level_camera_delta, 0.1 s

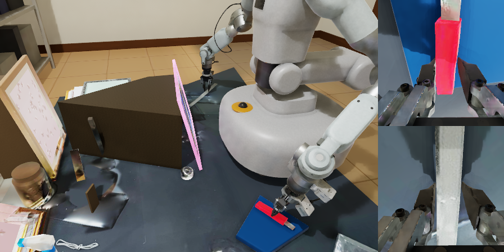R 131 801 1736, 4 100 6, 88 0 -48, 30. L 312 769 616, -18 96 19, -73 0 -69, 25. Camera 818, 0 54 84, 100 0 0

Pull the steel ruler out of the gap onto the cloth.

R504500504500501500470 L501504501500500500475
